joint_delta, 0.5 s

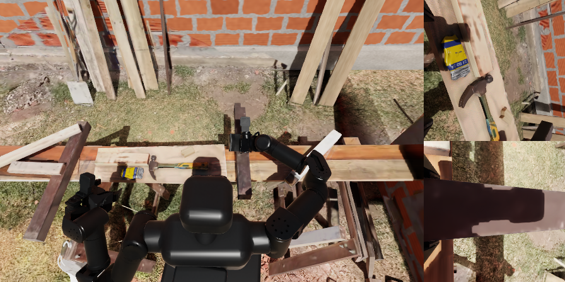R joints -73 -46 83 -97 -130 31 -64, 553 -163 77, 50 0 -87, 0 -100 0, 64. L joints 30 25 68 -154 1 77 -85, 257 442 195, 76 -28 -58, -36 -93 -3, 105. Camera -179 -38 1210, 55 3 -83, 2 -100 -2

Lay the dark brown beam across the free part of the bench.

R515520513522527492523459
